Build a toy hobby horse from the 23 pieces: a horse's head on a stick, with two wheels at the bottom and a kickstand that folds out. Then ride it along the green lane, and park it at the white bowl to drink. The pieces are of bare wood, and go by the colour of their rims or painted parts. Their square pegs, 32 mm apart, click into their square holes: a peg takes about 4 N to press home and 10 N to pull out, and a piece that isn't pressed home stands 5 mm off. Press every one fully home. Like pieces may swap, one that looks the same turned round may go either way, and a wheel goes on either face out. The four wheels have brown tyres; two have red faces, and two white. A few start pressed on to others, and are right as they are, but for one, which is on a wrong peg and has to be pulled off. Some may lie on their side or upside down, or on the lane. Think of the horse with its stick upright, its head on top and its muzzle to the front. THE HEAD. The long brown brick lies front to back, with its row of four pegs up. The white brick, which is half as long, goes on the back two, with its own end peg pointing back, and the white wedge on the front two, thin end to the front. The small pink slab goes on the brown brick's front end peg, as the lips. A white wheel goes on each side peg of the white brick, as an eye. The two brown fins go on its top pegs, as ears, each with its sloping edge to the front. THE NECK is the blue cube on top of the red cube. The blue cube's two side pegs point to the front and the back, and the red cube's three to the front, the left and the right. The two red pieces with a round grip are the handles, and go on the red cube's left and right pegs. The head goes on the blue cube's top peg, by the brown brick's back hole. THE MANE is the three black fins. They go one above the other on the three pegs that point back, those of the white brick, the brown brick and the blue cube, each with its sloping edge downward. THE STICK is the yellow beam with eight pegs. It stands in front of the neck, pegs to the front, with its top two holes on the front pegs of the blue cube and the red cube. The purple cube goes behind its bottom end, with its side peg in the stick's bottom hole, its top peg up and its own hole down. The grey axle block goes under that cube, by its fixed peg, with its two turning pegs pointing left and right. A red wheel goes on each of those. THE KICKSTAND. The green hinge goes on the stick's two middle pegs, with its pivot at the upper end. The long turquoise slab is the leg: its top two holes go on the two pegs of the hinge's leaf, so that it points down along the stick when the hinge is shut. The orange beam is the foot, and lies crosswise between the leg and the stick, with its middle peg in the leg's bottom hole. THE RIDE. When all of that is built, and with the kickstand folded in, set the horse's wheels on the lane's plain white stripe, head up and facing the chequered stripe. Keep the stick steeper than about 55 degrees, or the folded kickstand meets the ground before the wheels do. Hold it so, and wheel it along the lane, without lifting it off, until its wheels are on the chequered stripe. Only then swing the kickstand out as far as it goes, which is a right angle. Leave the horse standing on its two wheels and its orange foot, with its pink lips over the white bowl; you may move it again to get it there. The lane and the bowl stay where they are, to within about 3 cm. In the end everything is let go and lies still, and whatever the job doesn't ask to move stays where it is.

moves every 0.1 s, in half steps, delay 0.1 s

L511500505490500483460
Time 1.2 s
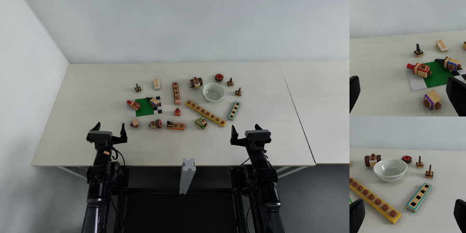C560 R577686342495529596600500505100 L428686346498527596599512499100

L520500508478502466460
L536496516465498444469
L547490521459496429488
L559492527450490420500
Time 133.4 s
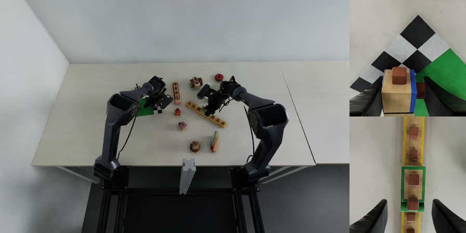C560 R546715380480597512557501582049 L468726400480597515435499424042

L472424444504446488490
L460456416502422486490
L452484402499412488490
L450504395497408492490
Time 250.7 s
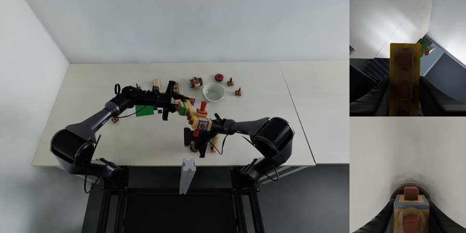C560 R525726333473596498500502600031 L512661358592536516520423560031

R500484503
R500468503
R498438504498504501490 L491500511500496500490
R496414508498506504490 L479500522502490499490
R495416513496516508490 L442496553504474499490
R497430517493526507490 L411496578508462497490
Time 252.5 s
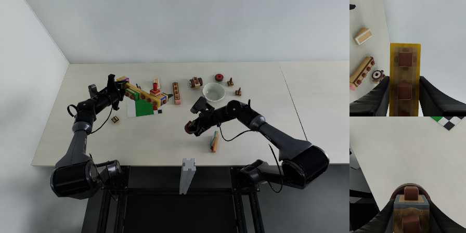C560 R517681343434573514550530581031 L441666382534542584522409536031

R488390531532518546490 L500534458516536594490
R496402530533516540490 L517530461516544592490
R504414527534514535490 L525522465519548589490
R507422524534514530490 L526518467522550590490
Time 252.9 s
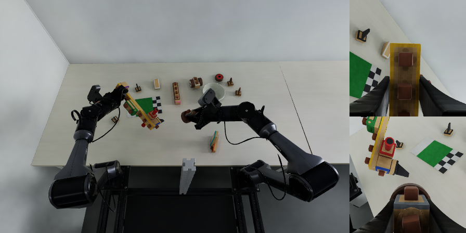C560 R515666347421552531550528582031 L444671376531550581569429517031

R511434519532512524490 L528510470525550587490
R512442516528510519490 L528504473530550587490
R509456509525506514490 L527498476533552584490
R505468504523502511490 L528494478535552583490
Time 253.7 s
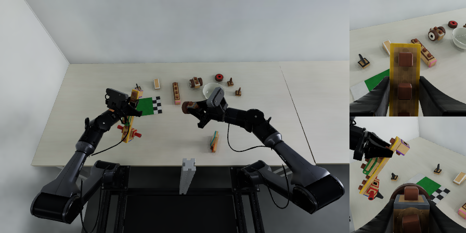C560 R514659349415534541548515586031 L457670367537551578587510452031

R455572429491446484490 L545474473553558575490
R450590408483436480490 L548474471554560572490
R463592403477438477490 L552484470552560573490
R477588406472444478490 L556492472550562575490
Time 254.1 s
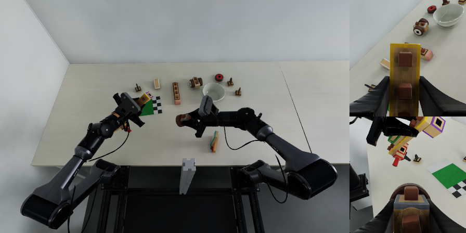C560 R507673337412546511522520595031 L466667361546547575555551434031

R492576427471460479490 L559502473549562573490
R502564444472474481490 L562508473550564575490
R508554467472490481490 L566514475551564572490
R513548484472502481490 L569518476551566572490
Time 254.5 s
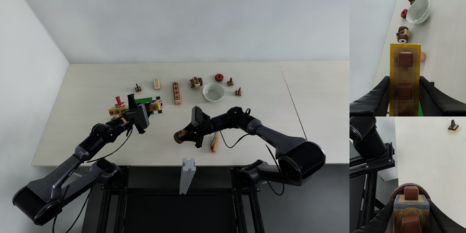C560 R507686328418556489510533594031 L476669355555550567508577437031

R516542501473514480490 L570522475553568571490
R518538512476522480490 L574520472553570568490
R517530527480528482490 L574520472554568562490
R515524536484532484490 L572520471552568556490
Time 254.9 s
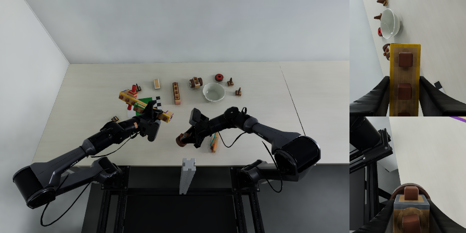C560 R510692330423563489524543587031 L487677350558559557457581459031

R501510536489524488490 L555512478543554540490
R485498535494516492490 L543502484534540527490
R479488529498508497490 L528492495525524514490
R477482523 L519488499519516506490
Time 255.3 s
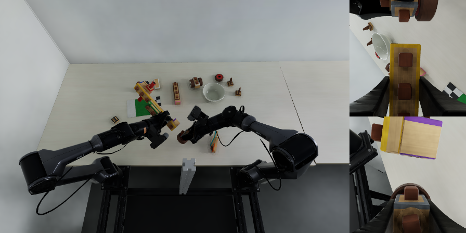C560 R510695334426567494536546581031 L492680346558562552437575481031

R484484516 L513486501514510502490
R490488510 L511486502513510501490
R495492506 L511488502513510501490
R496492505 L511488502513510501490
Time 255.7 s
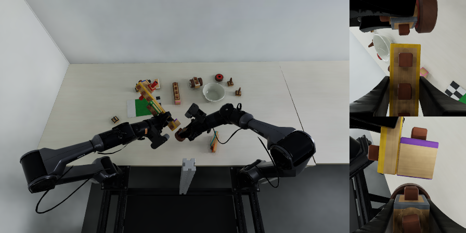C560 R508694336427568495537547580031 L493680346559562552435574485031

R496492505 L508490501510506500490
R496490505 L506492501506504501490
R498492504 L503496500
R498494501
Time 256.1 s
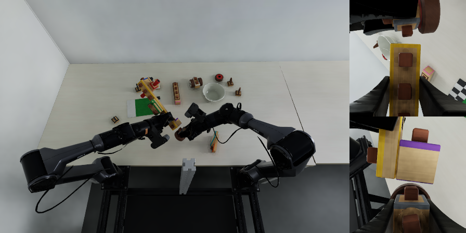C560 R507693337426568495537546581031 L494679347560560553434575490031

hold
hold
hold
hold
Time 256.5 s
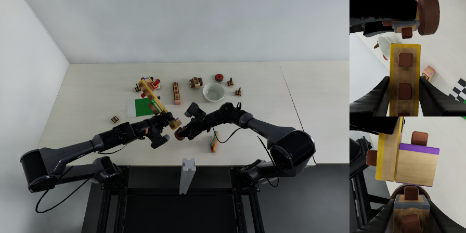C560 R507693337427568495537546581031 L494679347560560553434575490031

hold
hold
R496496501
R490494503502498503490
R487494506 L500502500
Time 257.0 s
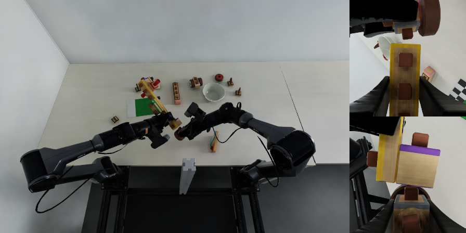C560 R507692337426567495537546581031 L494679347560560553434575490031

R490496507
R491496509 L499504498
R493496507 L500504497
R496498508500502503490 L500504497
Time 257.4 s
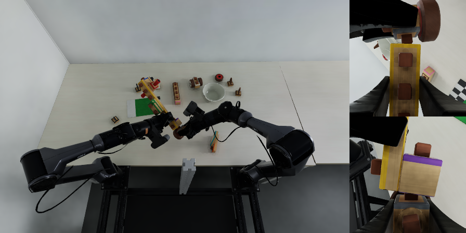C560 R506691338426567495536545582031 L494679347560560553434575490031

R497498510 L500504497
R499496508 L501506494
R500496510 L501508494
R503494515 L499508496498502501490
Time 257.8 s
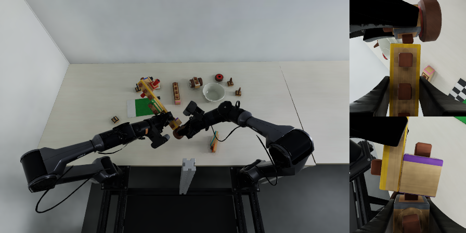C560 R506691338426567495535546582031 L494679347560560554435575490031

R506492518 L499508496
R507492524504504502490 L497510495498502504490
R509492530506506501490 L495512496
R508492529506506501490 L495512496
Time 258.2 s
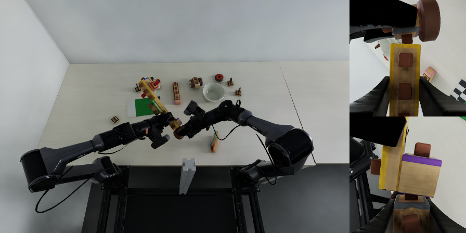C560 R507691338426567493534547581031 L495679347561559553435575490031

R504492527506506501490 L495512496
R502494520504506502490 L495510496
R502496520504506502490 L495512496
R501496519504506502490 L495512496
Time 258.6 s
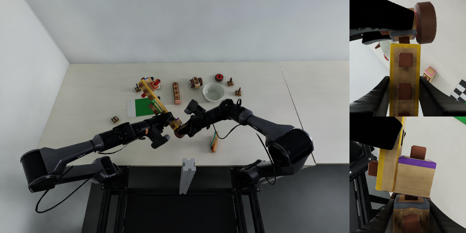C560 R507691339426567494534546582031 L495679347561559553435575490031

R501496519504506502490 L495512496
R503496518504506502490 L495512496
R502496516503506500490 L495510496
R502496513 L495510496
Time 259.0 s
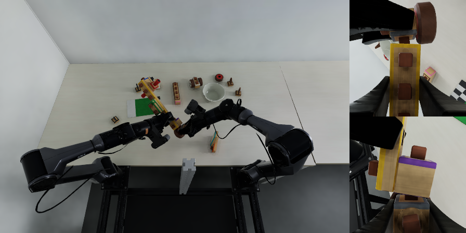C560 R507691339426566493534546582031 L495679347561559553435576490031

R502498513 L495510496
R501494512501508502490 L498508497
R498490511501512502490 L500506497497500500490
R497490510501518504490 L502506496
R493490510501522509490 L502506496
R491490511501524512490 L502506496
R489488513501524512490 L504506495
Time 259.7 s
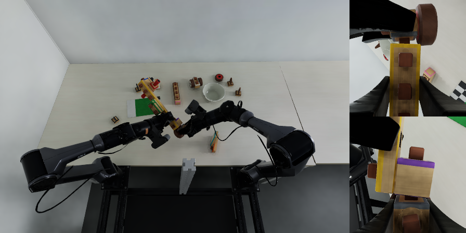C560 R506690339423564498539549578031 L495679347561559553436576488031

R487482516504524512490 L504508492498504501490
R483476522504524512490 L506510488
R485470528505522511490 L508514484497506502490
R488464531504522509490 L509516481497506502490
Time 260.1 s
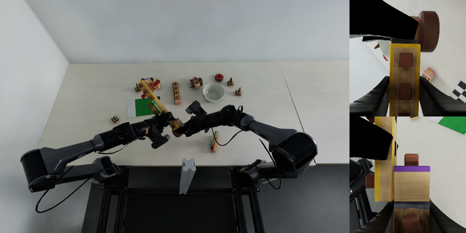C560 R505690340421561504544551574031 L495679346561560553436576489031

R492466530508518511490 L510514483497506502490
R495468531512516514490 L510514483497506502490
R495468531513508511490 L510514483496506501490
R496468532513502505490 L508514484496504501490
